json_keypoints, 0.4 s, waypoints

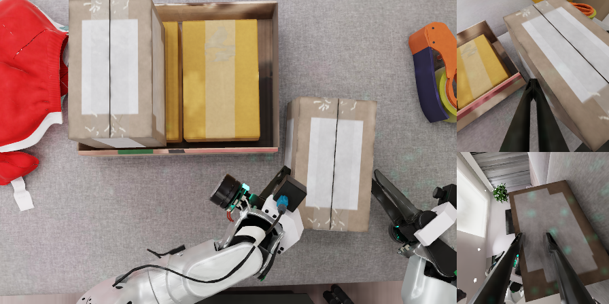R 280 -224 98, 74 66 -16, -21 1 -98, 36. L 282 -88 103, 66 -37 -65, -52 -85 -4, 0. Camera 296 10 846, 2 -2 -100, 5 -100 2
{"right": {"points": [191.2, -302.9, 116.5, 285.8, -224.4, 125.3, 273.9, -224.0, 70.3]}, "left": {"points": [203.2, -43.8, 181.7, 277.3, -96.7, 102.8, 287.7, -79.6, 103.7]}}

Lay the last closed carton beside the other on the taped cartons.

{"right": {"points": [187.1, -293.3, 119.1, 281.7, -214.6, 127.9, 269.1, -214.3, 71.7]}, "left": {"points": [199.5, -51.6, 185.3, 273.7, -104.9, 106.8, 284.0, -87.8, 107.6]}}
